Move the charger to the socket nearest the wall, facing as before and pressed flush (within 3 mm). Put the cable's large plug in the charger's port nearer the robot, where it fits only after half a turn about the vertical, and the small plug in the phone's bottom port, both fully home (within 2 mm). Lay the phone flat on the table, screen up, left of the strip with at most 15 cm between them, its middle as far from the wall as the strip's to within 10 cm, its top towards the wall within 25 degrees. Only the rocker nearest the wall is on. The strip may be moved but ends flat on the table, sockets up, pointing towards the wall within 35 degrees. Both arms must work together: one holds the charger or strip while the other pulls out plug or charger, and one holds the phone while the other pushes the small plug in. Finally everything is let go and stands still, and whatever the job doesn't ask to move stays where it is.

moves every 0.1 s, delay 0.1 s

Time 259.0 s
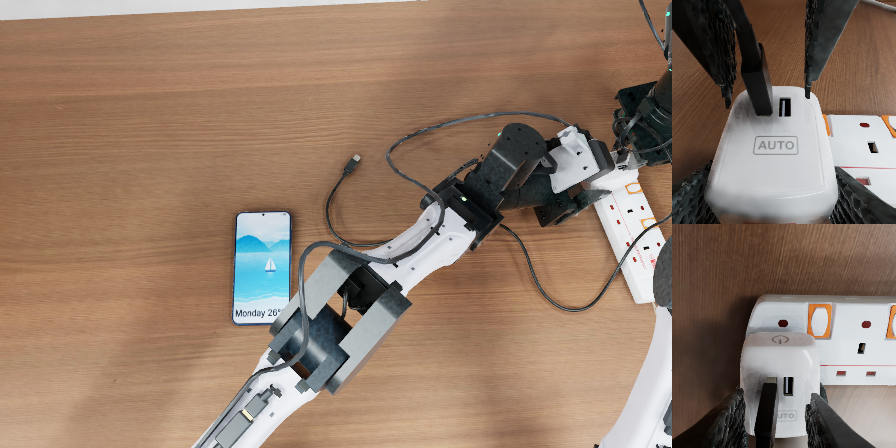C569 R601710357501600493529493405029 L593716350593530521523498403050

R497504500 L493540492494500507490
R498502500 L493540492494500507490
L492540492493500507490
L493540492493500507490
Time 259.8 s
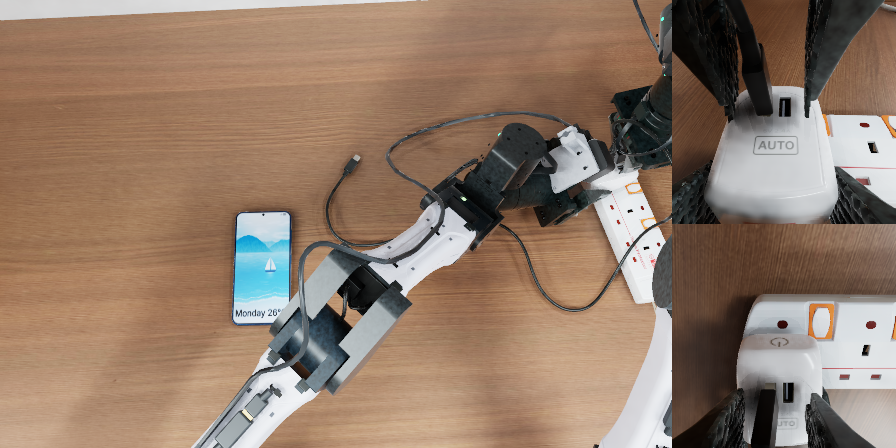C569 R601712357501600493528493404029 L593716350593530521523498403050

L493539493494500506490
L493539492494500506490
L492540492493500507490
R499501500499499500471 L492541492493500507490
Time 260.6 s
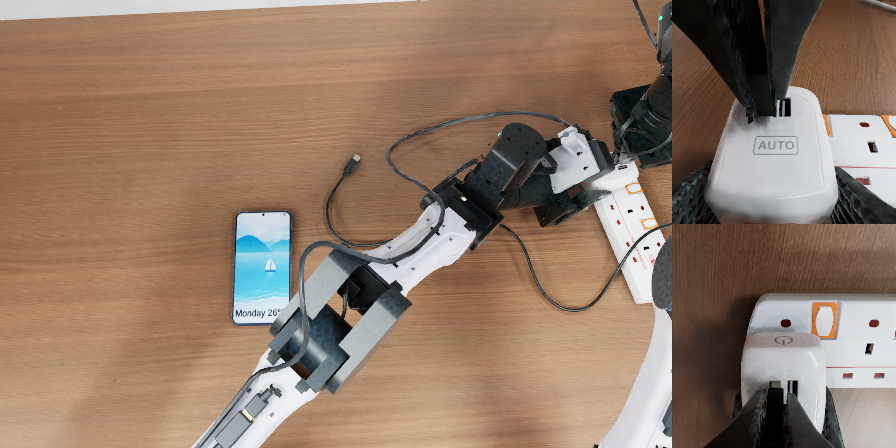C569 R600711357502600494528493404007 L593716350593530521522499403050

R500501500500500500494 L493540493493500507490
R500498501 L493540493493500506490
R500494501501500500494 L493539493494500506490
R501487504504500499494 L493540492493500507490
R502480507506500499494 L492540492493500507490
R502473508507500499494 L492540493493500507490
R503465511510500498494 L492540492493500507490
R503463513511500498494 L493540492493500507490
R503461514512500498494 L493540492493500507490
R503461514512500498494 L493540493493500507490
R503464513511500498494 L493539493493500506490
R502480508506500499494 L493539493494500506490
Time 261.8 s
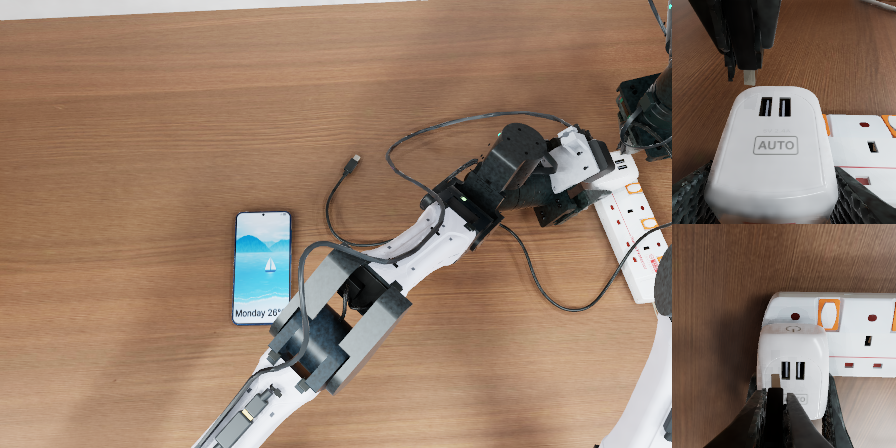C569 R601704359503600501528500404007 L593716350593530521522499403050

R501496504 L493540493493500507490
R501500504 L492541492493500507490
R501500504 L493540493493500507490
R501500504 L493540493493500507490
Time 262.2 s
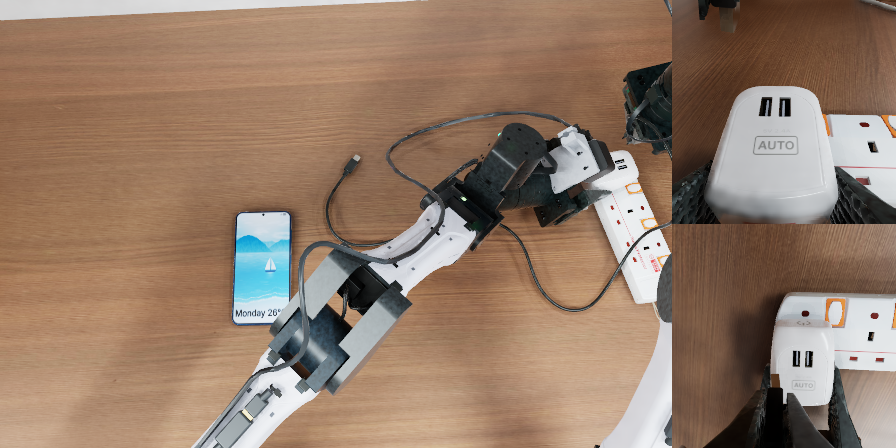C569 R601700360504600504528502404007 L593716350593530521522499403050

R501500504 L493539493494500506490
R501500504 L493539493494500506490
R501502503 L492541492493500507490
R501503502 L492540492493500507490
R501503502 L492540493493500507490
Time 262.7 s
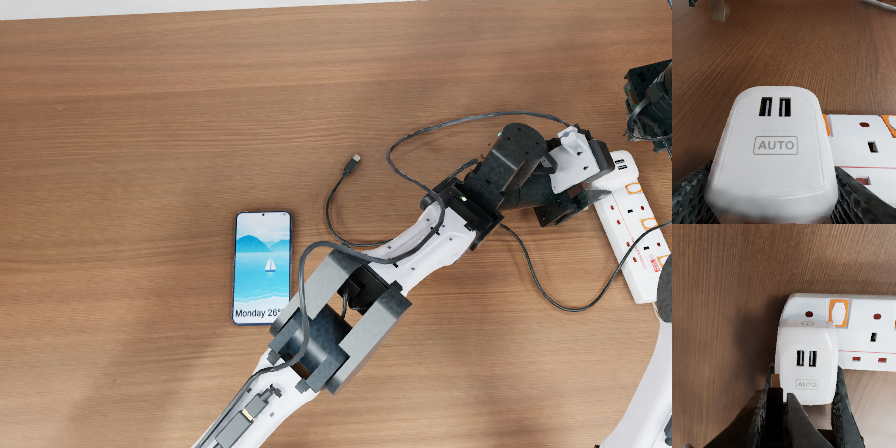C569 R601699361504600505528504404007 L593716350593530521522499403050

R501504502 L492540492493500507490
R501506501 L493540493493500507490
R500507500 L492540492493500507490
R500507499 L493539493494500506490
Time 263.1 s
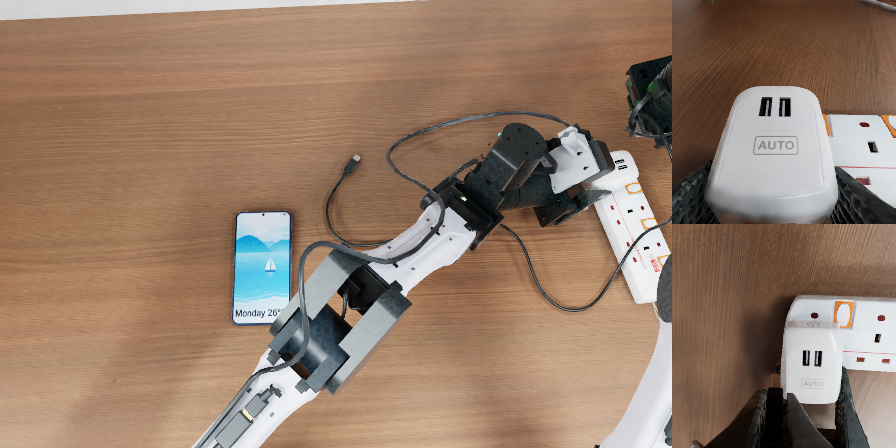C569 R601698362504600506528505404007 L593716350593530521522499403050

R500508499 L493540493493500506490
R500507499 L492540492493500507490
R500507499 L492540492493500507490
R500508499 L492540492493500507490
R500507499 L493540492493500507490
R500508499 L492540492493500507490
R500508499 L493540492493500507490
R500507499 L492540493493500507490
R500508499 L493540492493500507490
R501508498497500501494 L494529494495500505540
R502509497496500501494 L496520495496500503540
R504511495494500501494 L498511496498501502524
R506513494493500502494 L500502497499501500500
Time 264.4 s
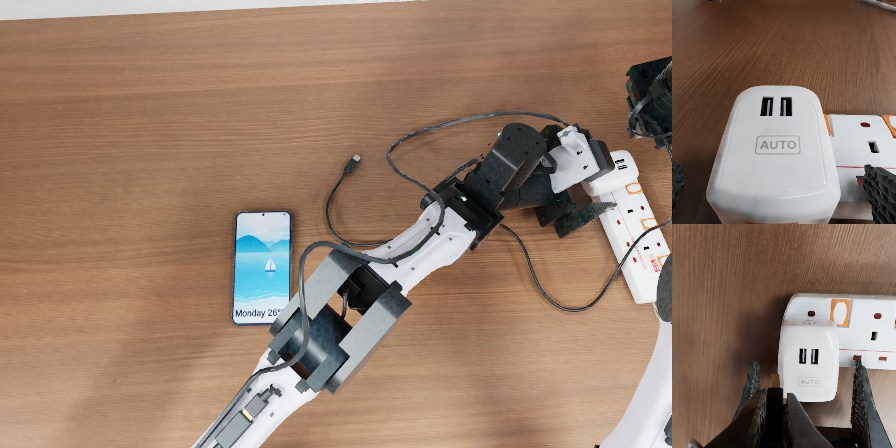C569 R601698361504600505528503404007 L593717351593530521523498403088

R508515493492500502494 L497501496
R509515492492499502494 L493501495
R508513494493499502494 L482495491499501502500
R509511495494499501494 L470489487498501504500
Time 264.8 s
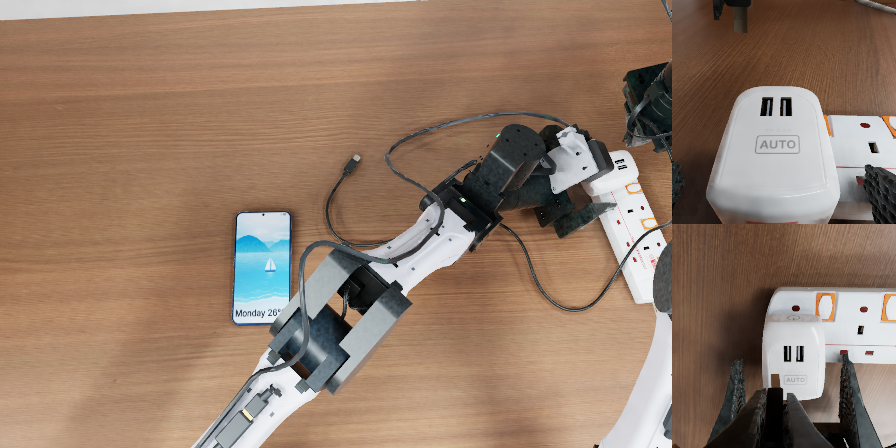C569 R601701359503600497528497404007 L593716350593530521523499403088

R509509497497500501494 L463481483497502507500
R509509498 L461467486500502505500
R508508497 L460451490502501503500
R508508496 L471454496503501500500
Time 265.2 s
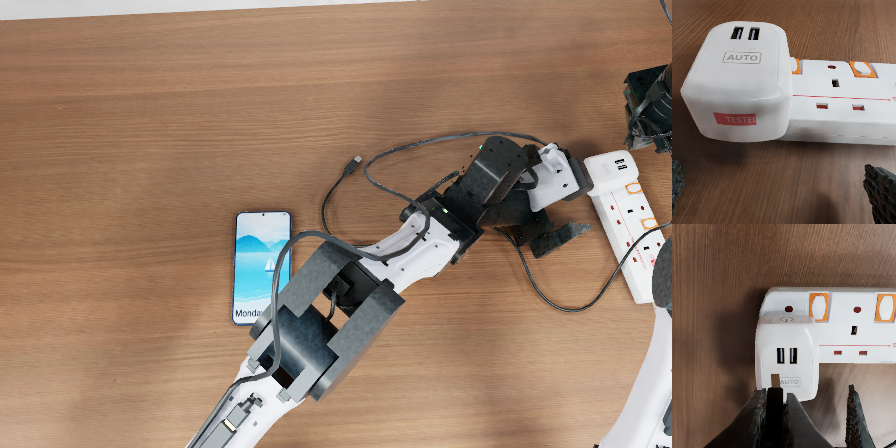C569 R601701358502600495528495404007 L583718343590540519522494403088

R507508496497492501494 L471459493502501502500
R507508496497484501494 L466469488500502504500
R507508498498478500494 L459468484500502505500
R507508498498468500494 L455463488501499504500
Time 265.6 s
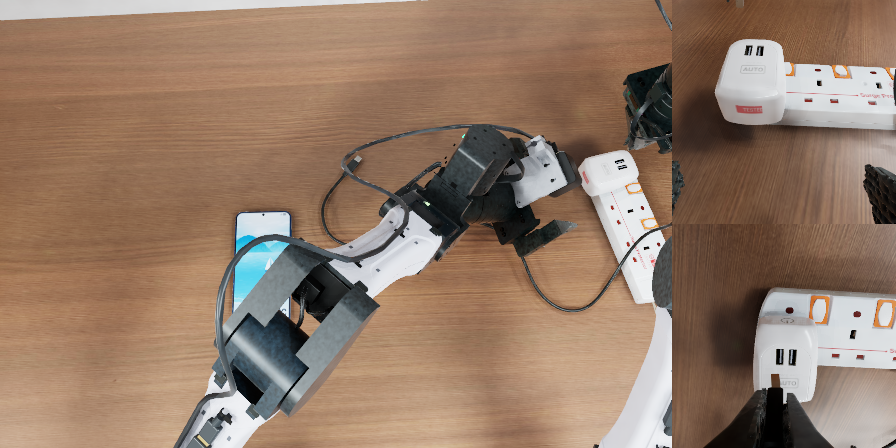C569 R601701358503600495536495407007 L575710340588545518523495403088

R507508497497459500494 L453463490501497503500
R507508496496452500494 L452468491500495503500
R507508497497464500494 L465479494500496502500
R507508498498463500494 L462487497499493503500
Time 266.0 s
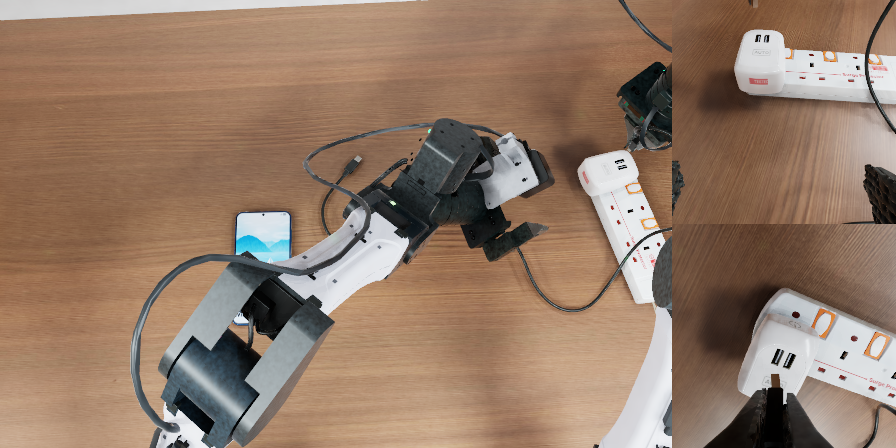C569 R599701359505600496567494426007 L563701336585549520526494404088

R508508498497460500494 L456493497497490504500
R507509496497454500494 L447494497496487505500
R507509497497463500494 L457489500497488503500
R507509496497461500494 L458489500497487502500
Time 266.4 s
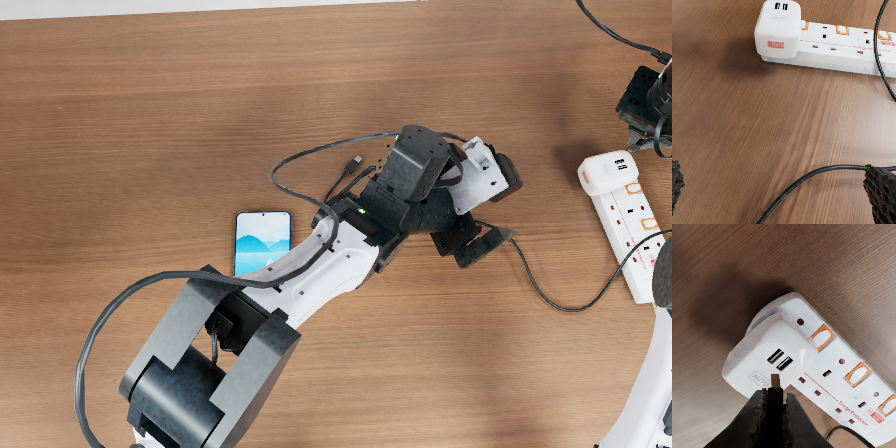C569 R597701360506600498589494456007 L552701335581554525534492406088

R507509496497457500494 L454492497496486503500
R508509496497451500494 L446495496494485504500
R507509496497463500494 L459493499496488502500
R507509496497463500494 L459492499497488502500
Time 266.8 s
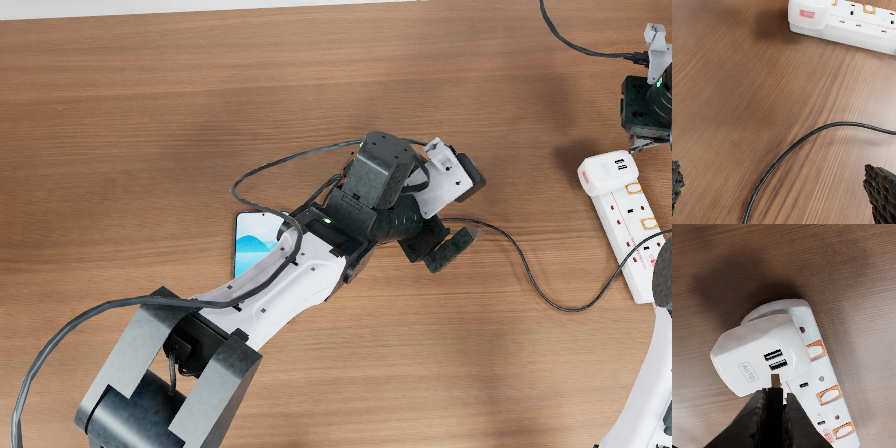C569 R595701360507600500600493494007 L540700334575558531545490411089

R507509496497460500494 L456496496496487503500
R507509496496454500494 L447497495494484504500
R507509496497463501494 L457495498496487502500
R508509497497461501494 L457495497497487502500
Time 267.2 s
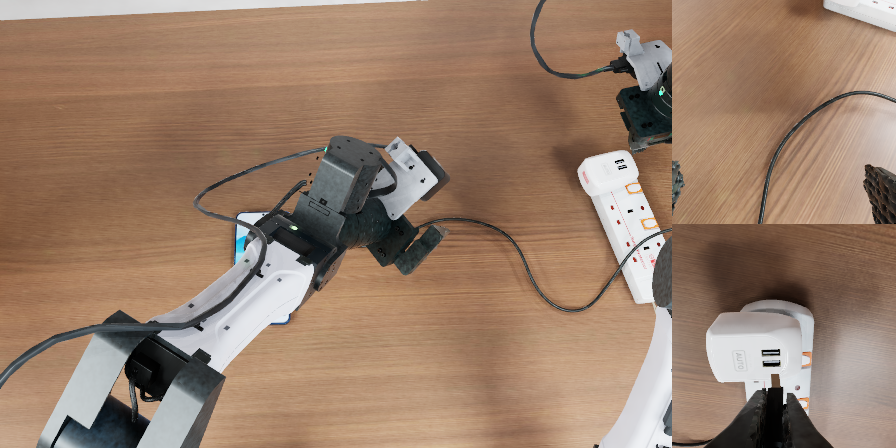C569 R593701358507600502595493532007 L528700334569563537555488418089

R508509497497459501494 L454498494495486503500
R507509498497454501494 L447499492494484504500
R506509498497462501494 L458496495497487502500
R506508498498460501494 L457497495497487502500
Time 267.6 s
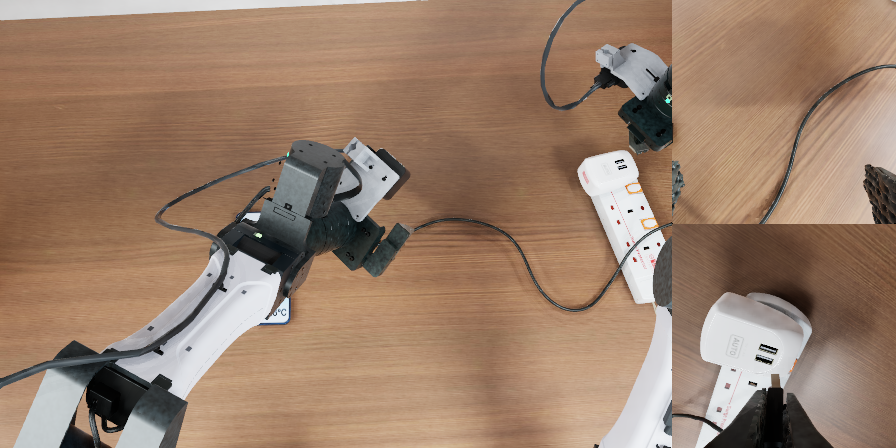C569 R593701357506600504576493565007 L516699333561567542566487426089

R506508498498457501494 L454500493495487503500
R506508497497451501494 L447501492494485504500
R506508497497463500494 L461499494497488503500
R507508498498462500494 L461499493497488503500
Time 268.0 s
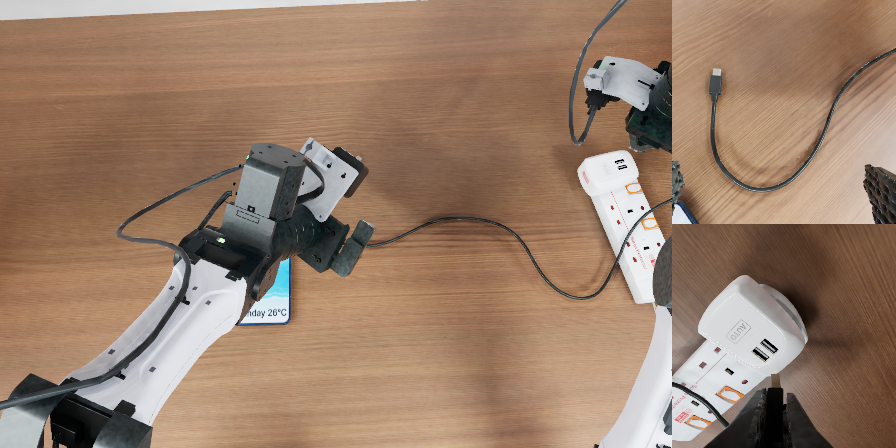C569 R592701355504600506544493590007 L504699332553571546575486435089

R506509498497460501494 L457502491495487503500
R506509497497454501494 L448502491495485504500
R506509498498463501494 L459500493497488503500
R506509498497468501494 L459500492497488503500
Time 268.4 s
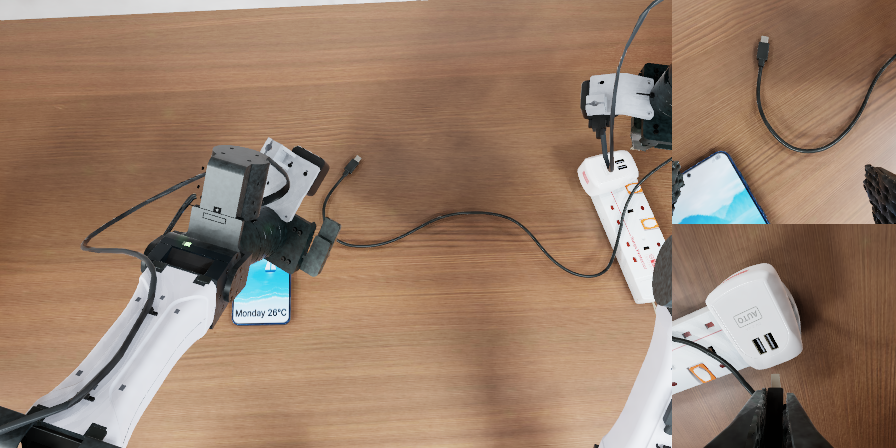C569 R593701353503600506507494600007 L492699331545575548582486445089

R506509497497472501494 L456502490495487503500
R506509498498473501494 L449503489495485504500
R506509497497479501494 L460502490497488503500
R505510497497487501494 L461502490496488503500
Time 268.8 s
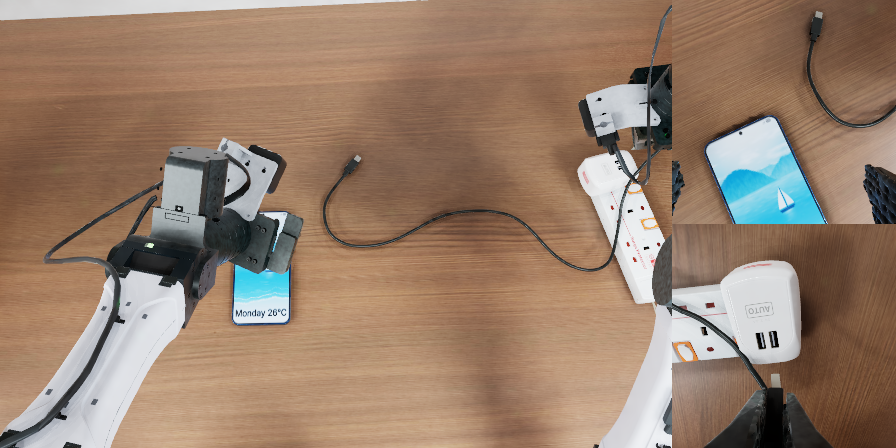C569 R594701351502600506480494598007 L480699331536579549589487456089

R505510497498493501494 L457503488495487504500
R504511497498496501494 L450502489495485505500
R504511495498497502494 L464498492498489503500
R503512494498498502494 L464497493499489504500
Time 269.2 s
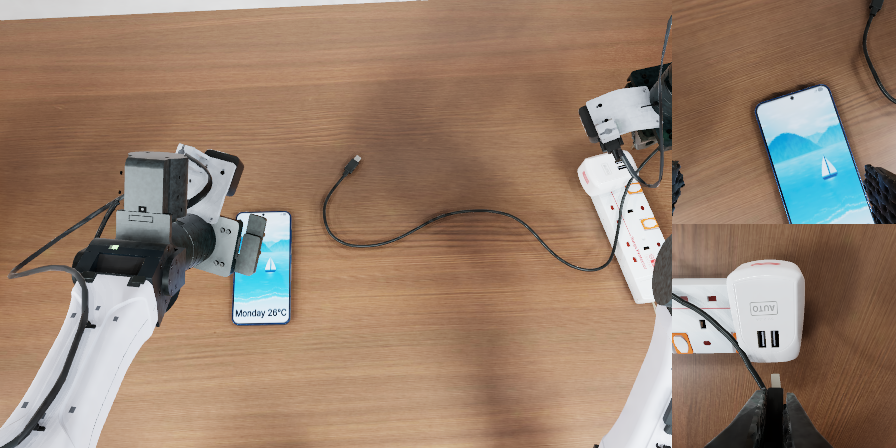C569 R594702351501600507473494596007 L467701328527584548594488469089

R501512493 L460497492498488504500
R501510493 L451496492497486505500
R501507494 L462494495499489504500
R500504494501499502494 L466491498500491504500
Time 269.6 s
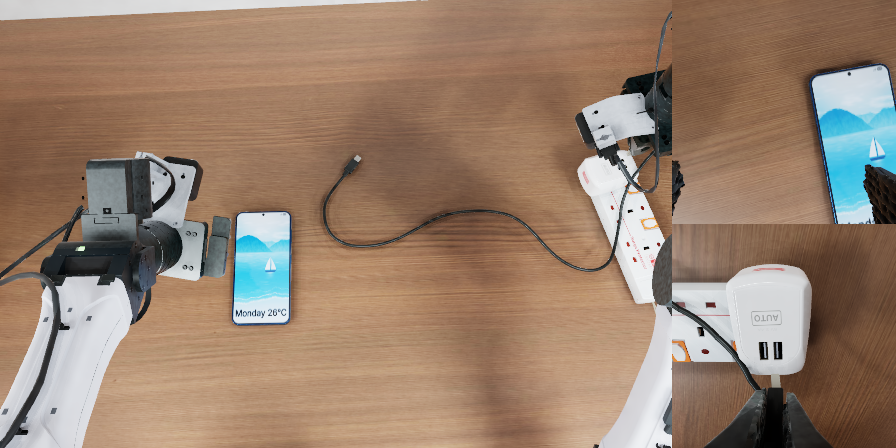C569 R594705351501600505472495596007 L456703326518587545598489482089

R499503494 L469489499501492504500
R498501493 L467490499501492504500
R498497494 L471491499500493504500
R499496495502500502494 L476492499500494504500
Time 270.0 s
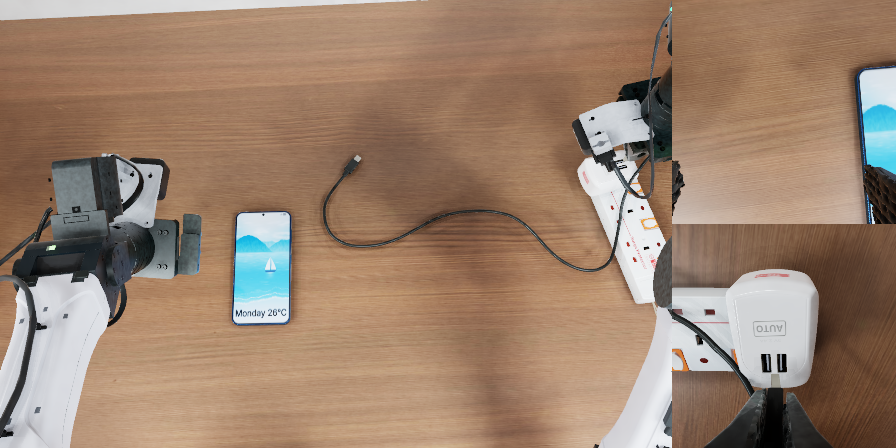C569 R594707350501600505472496596007 L447702325512589544599492490089

R499496496 L481493499501495503500
R499497496 L483496498500496503500
R498497496 L484497498500496502500
R498497495 L484497499500496502500
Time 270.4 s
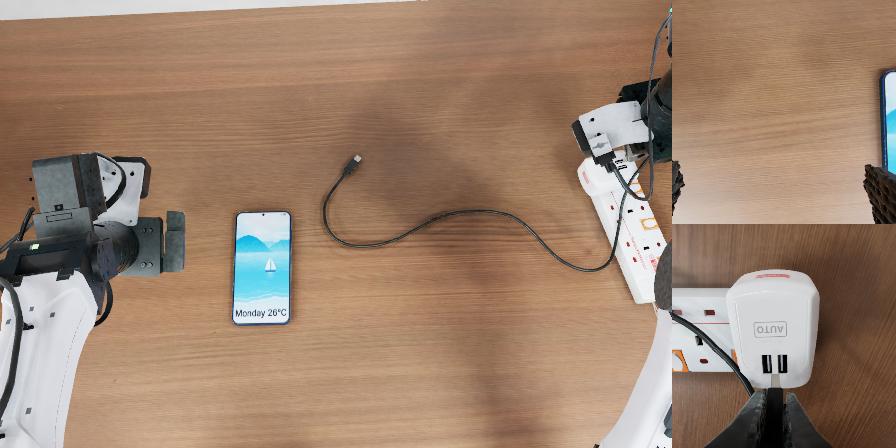C569 R594708350501600505472495596007 L442701325508590544600494495089

R498496495502500502494 L484497499500496502500
R499496496502500502494 L485497498499496502500
R499496496 L487496498500497502500
R499496496 L490496499501498502500
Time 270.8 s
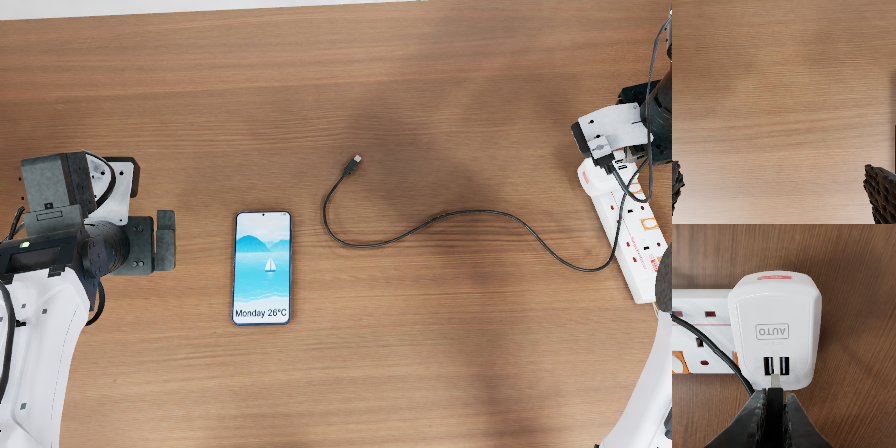C569 R594708349501600506472495596007 L439701325506590543600494498089

R499496496 L492496499
R499496496 L493496499
R499496496 L493496499
R499496496 L493496499
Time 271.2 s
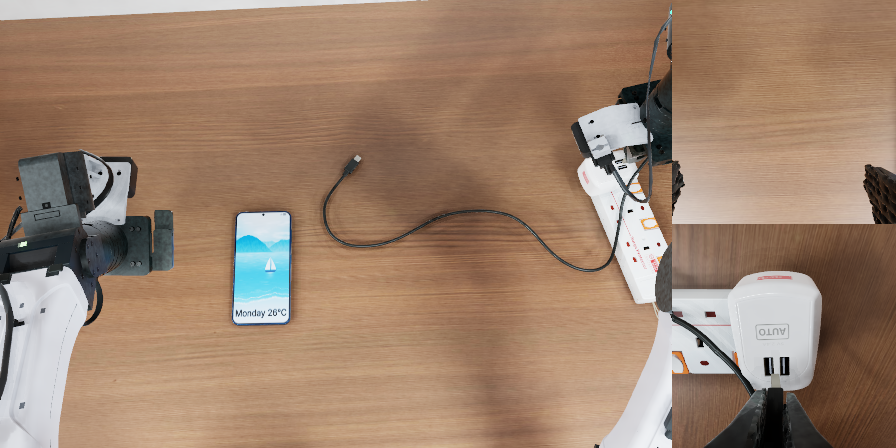C569 R594708349501600506472495596007 L438701325505590543600495498089

R499496496 L495496499
R499496496 L497496499
R499496496 L499496500
R499496496 L499496500
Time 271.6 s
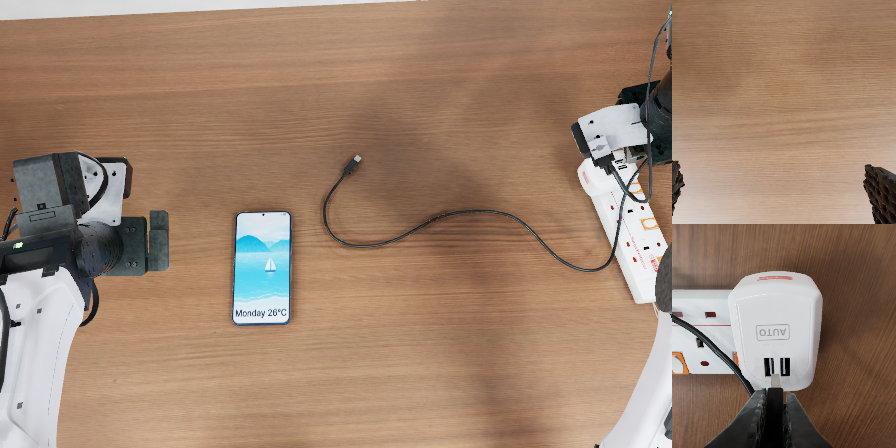C569 R594708349501600506472495596007 L437701324504590543600496499089

R499496496 L499496500
R499496496 L499496500
R499495496 L499496500
R499496498 L499496500
R499497498 L499496500
R498498498 L500496500
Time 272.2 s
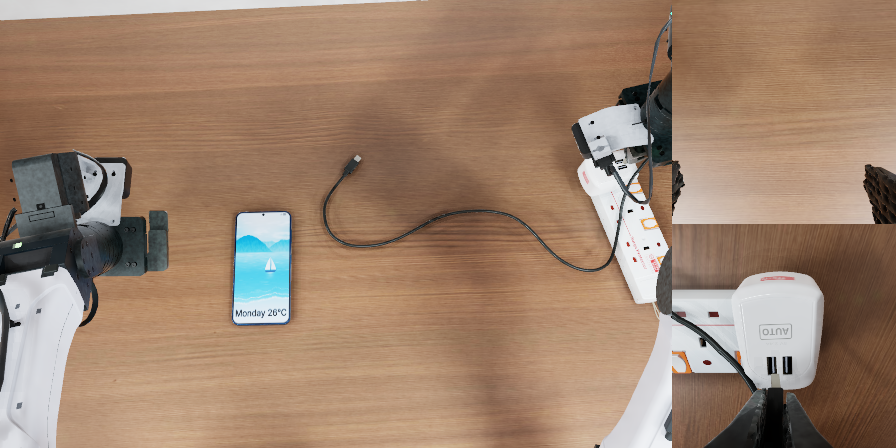C569 R594708349501600506472494596007 L437701324504590543600496499089

R498498498 L500497500
R498498498
R498498498
R498498498
R498498498
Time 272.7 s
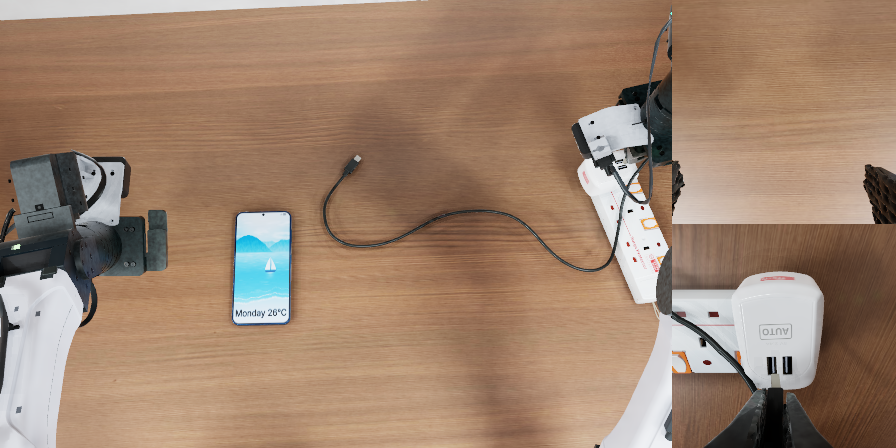C569 R593708349501600506472494596007 L437700324504590543600496499089

R499498499
hold
hold
hold
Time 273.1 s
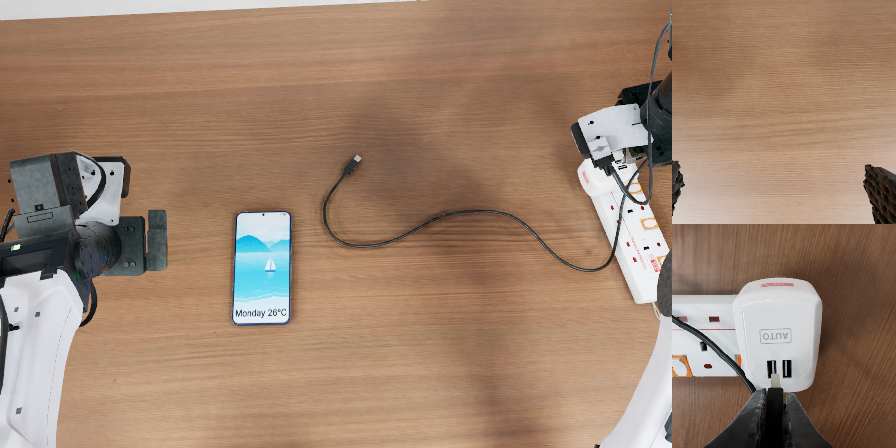C569 R593707349499600507472493596007 L437700324504590544600496499089

hold
R503500499
R504500499
R505500499
R505501499
R504501499
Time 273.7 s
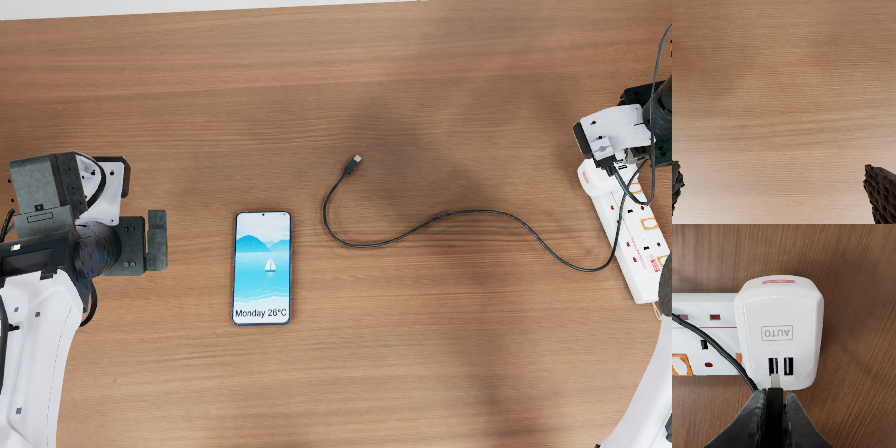C569 R593707349499600507473493596007 L437700324504590544600496499089

R503501499
R501501499
hold
R500501500
R499502500
R498502500
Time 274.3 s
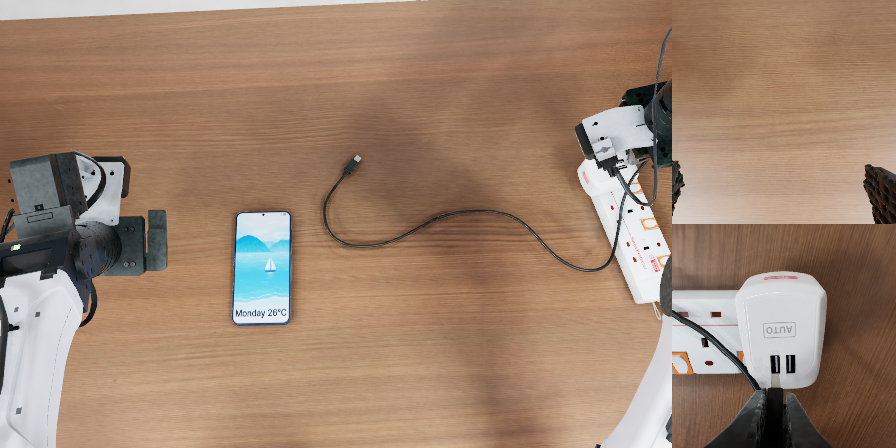C569 R594707349499600507472493596007 L437700324504590544600496499089

R498502499
R498501500
R497501500
R497501500
